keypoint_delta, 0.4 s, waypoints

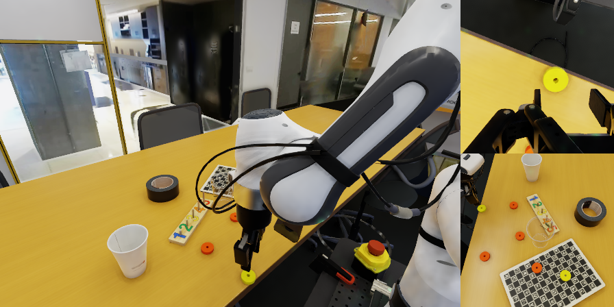R 59 451 385, 0 100 -2, -45 -2 -90, 56. Camera 527, 1 43 90, 100 -2 0

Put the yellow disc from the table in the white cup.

R499561500503498509499501502
